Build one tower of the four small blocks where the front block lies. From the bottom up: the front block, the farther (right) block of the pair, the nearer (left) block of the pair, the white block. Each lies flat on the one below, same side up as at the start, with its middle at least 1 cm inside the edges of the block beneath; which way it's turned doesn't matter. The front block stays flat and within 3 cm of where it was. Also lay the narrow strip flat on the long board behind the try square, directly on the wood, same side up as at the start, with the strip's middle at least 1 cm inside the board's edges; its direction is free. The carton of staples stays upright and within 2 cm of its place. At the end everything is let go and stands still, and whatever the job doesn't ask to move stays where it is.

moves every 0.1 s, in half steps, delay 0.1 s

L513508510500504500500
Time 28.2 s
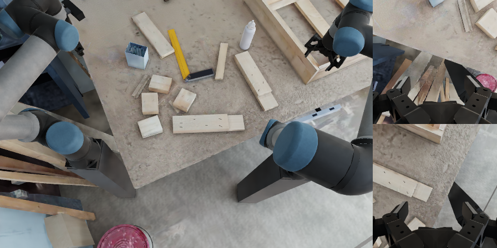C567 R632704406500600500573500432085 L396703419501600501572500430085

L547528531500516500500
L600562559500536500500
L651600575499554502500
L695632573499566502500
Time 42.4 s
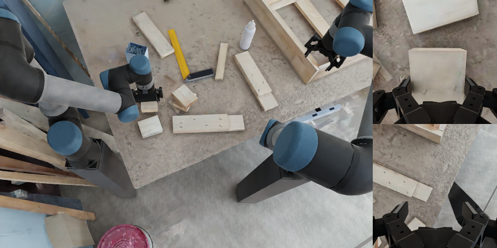C567 R632704406500600500573500432085 L462770398499600499401499490073

L503468502
L503462502
L503462502
L503460502
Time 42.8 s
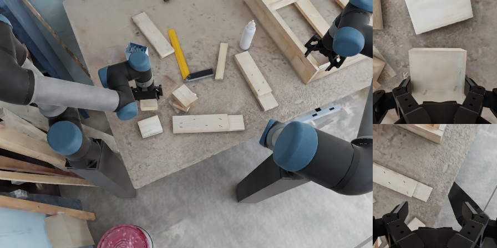C567 R632704406500600500573500432085 L462765398499600499401499490073

L503468502
L503480502
L502492501
L503496502
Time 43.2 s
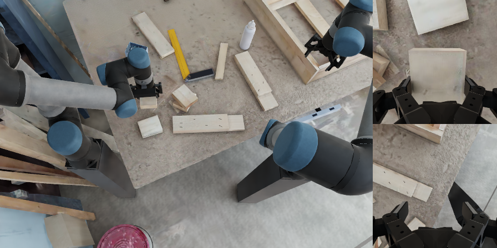C567 R632704406500600500573500432085 L462761398499600499401499490073

L503496502
L502496501
L502496501
hold
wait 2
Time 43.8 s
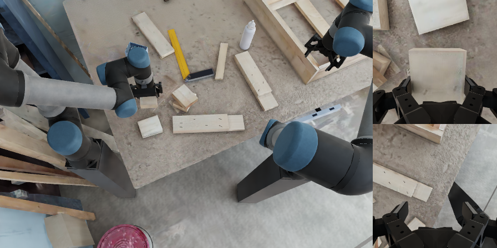C567 R632704406500600500573500432085 L462761399500600500401500490073

hold
L526496504500508500490
L587486516500526500490
L662480527500548500490
L709484528500560500490
L704498520500558500490
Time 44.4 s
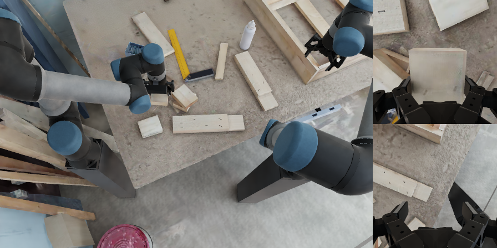C567 R632704406500600500573500432085 L481758402500600500400500508073

L647506509500542500490
L572506502500522500490
L518504497500506500490
L499504497
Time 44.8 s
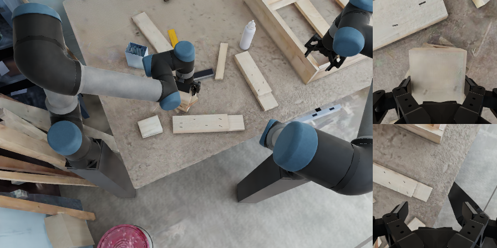C567 R632704406500600500573500432085 L504758404501600500405501531073

L499504497
L499502497
L499504497
L499502497
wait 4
L498512499
L498522499
L500522500
L500512500
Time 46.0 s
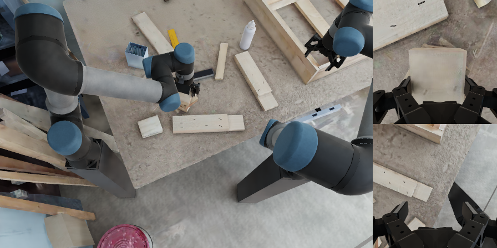C567 R632704406500600500573500432085 L504760404500600500405501531073

L500504500
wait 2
L502502501
hold
L502500501500500500514
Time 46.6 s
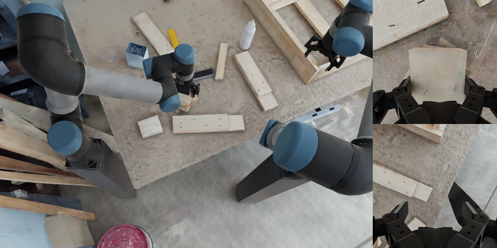C567 R632704406500600500573500432085 L504761404500600500405500531073

L500496500500500500512
L500486500500500500512
L500474500500500500507
L502464501
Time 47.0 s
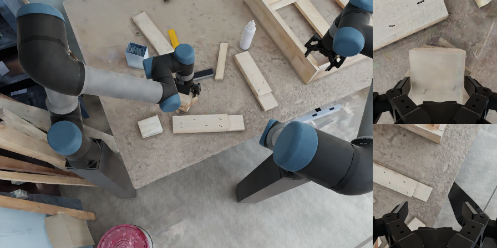C567 R632704406500600500573500432085 L504761404500600500405500531085

L502462501
L502462501
L502460501
L502462501
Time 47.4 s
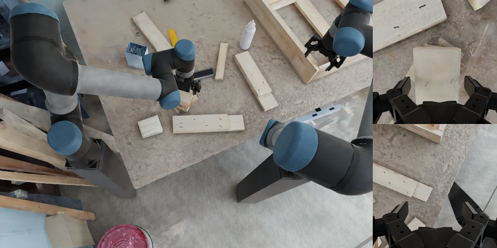C567 R632704406500600500573500432085 L504756404500600500405500531084

L502474501
L500486500
L500494500
L500494500
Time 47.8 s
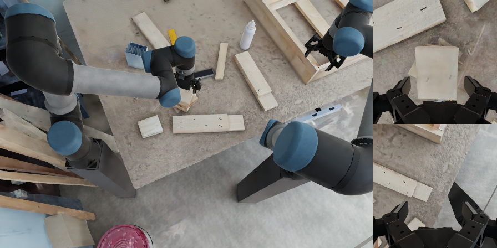C567 R632704406500600500573500432085 L504751404500600500405500531084

L500496500
L500496500
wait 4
L495502490500506500500
L476512459500522500500
L448526421500544500500
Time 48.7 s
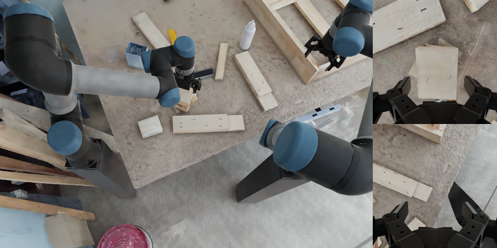C567 R632704406500600500573500432085 L504751403500600500406500533084

L417540390500564500500
L392552377500576500500
L374560377500582500500
L368562390500580500500
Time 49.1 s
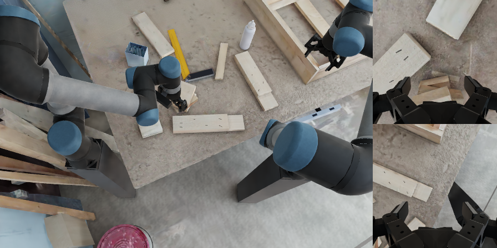C567 R632704406500600500573500432085 L488759384500600500426500567084

L374558411500574500500
L395550438500560500500
L430534464500540500500
L469516486500518500500
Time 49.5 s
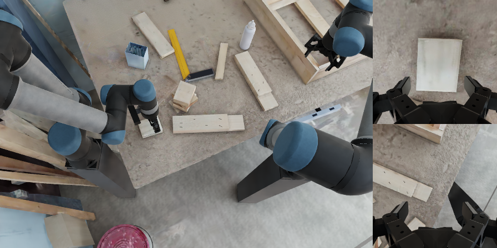C567 R632704406500600500573500432085 L468768369500600500458500591084

L493504496
hold
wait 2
L499514502
L498524503
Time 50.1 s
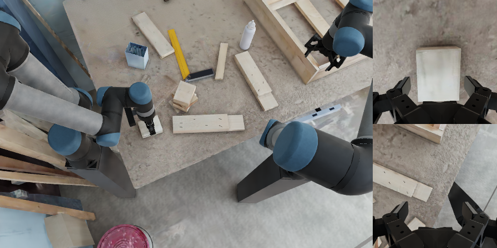C567 R632704406500600500573500432085 L465770368500600500465500594084

L496534502
L497534501
L497536501
L497528501
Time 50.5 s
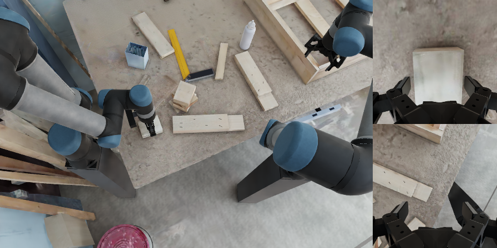C567 R632704406500600500573500432085 L465775368500600500465500594084

L497516501
L497506501
hold
L497502501
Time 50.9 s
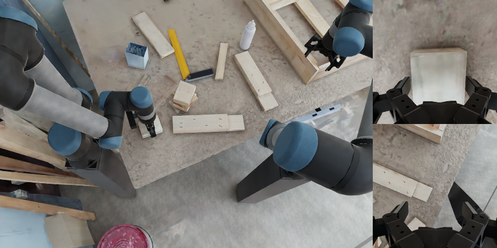C567 R632704406500600500573500432085 L465777368500600500465500594084

L499496502500500500460
L499490502500500500460
L500480500500500500460
L500472500500500500460
